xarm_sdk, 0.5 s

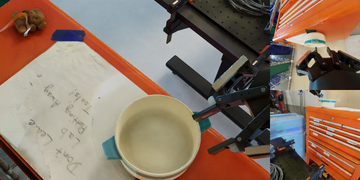R 679 238 413, 79 -35 -51, 40 92 -1, 47. Camera 871 305 874, -31 -35 -88, -75 67 0
arm.set_servo_cartesian([678.7, 237.7, 413.2, -178.8, 59.6, 157.7])
arm.set_gripper_position(453)

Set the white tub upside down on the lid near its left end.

arm.set_servo_cartesian([631.8, 231.7, 405.5, -178.1, 81.9, 158.3])
arm.set_gripper_position(542)
